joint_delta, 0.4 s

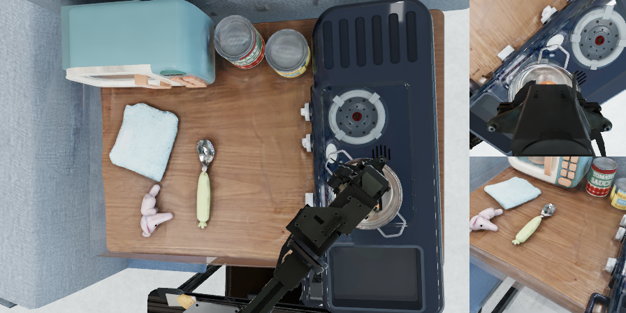R joints -37 23 -10 2 76 -94, 315 -231 91, 2 -2 -100, 84 -54 3, 32. Camera 366 -222 750, -3 26 -97, 7 -96 -26

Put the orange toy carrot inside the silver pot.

R494513519504478502468
